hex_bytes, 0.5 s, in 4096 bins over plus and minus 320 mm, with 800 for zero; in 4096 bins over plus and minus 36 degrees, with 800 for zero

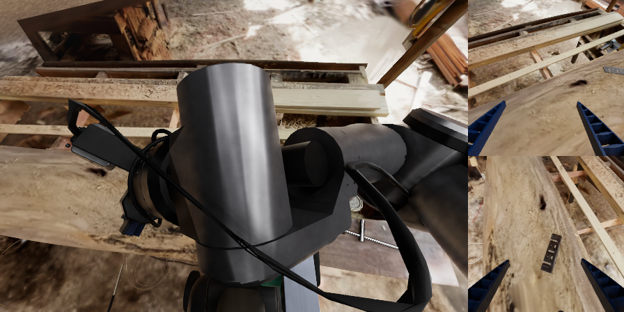R -186 316 115, -66 71 24, 34 0 94, 101. L -502 273 142, 44 59 68, 85 -2 -53, 101. Camera 599, -5 88 47, 100 6 0

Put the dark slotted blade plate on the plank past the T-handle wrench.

8188328A76C856F98456A800800800800800800000
